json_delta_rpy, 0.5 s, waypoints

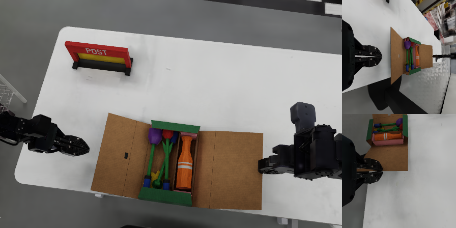R 334 -215 105, 0 19 -98, -2 -98 -19, 3. L 338 320 56, -1 -71 -71, -100 1 0, 0. Camera 141 28 926, 37 4 -93, 12 -99 0

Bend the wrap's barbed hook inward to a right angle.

{"right": {"position": {"x": -0.1, "y": 11.8, "z": 1.2}, "rotation": {"roll": -20.5, "pitch": 0.3, "yaw": 0.4}, "grip": 0.00}, "left": {"position": {"x": 0.3, "y": 0.1, "z": 0.2}}}
